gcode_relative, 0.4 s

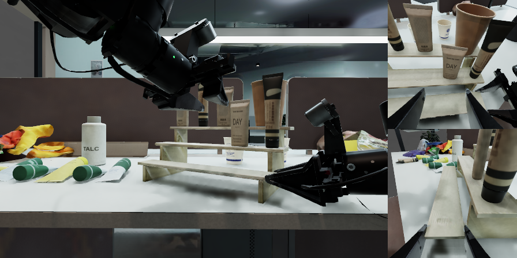R 317 -134 39, 54 83 -17, 84 -55 -1, 49. L 351 -28 158, 70 -61 -37, -62 -78 13, 49. Camera -38 -5 116, 100 2 0, 2 -100 0

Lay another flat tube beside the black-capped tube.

T1 G91 G1 X0.0 Y0.0 Z0.0 A0.0 B0.0 C0.0 S41.7
T2 G91 G1 X7.0 Y-9.9 Z-3.5 A2.6 B-3.6 C-2.5 S50.2
